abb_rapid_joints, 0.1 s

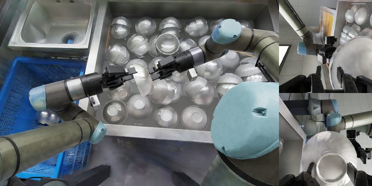R joints 82 -50 82 -41 -33 -82, 521 -43 333, -42 90 -7, -3 7 100, 64. L joints 59 -63 131 -236 -124 -82, 489 25 403, 42 -89 -19, -8 17 -98, 34. Camera 246 -47 901, 32 7 -94, 7 -100 -5
T_ROB_R: MoveAbsJ [82.0,-49.8,81.8,-40.7,-33.2,-82.1], vmax, fine, tool0;
T_ROB_R: g_MoveTo 64.2;
T_ROB_L: MoveAbsJ [59.4,-63.0,131.2,-236.0,-123.6,-82.2], vmax, fine, tool0;
T_ROB_L: g_MoveTo 34.1;

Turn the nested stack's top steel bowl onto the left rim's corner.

T_ROB_R: g_MoveTo 24.4;
T_ROB_L: MoveAbsJ [59.0,-62.5,130.8,-236.2,-123.1,-82.4], vmax, fine, tool0;
T_ROB_L: g_MoveTo 0.0;
